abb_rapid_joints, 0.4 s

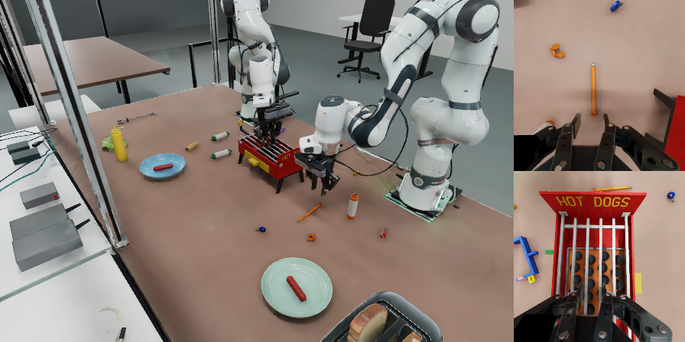R joints 30 16 27 -126 -2 151 -30, 314 -5 142, 1 22 -98, 100 -5 0, 29. L joints -10 -3 -22 -154 -12 150 -25, 348 306 99, -4 -6 -100, 8 -100 5, 38. Camera 1126 908 806, -53 -65 -55, -78 63 0
T_ROB_R: MoveAbsJ [30.3,15.6,26.9,-125.6,-1.9,151.4,-29.5], vmax, fine, tool0;
T_ROB_R: g_MoveTo 29.2;
T_ROB_L: MoveAbsJ [-9.8,-3.3,-21.6,-153.7,-12.4,150.0,-25.0], vmax, fine, tool0;
T_ROB_L: g_MoveTo 37.8;

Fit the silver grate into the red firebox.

T_ROB_R: MoveAbsJ [30.9,16.5,26.7,-124.4,-2.7,150.9,-28.6], vmax, fine, tool0;
T_ROB_R: g_MoveTo 0.0;
T_ROB_L: g_MoveTo 37.6;
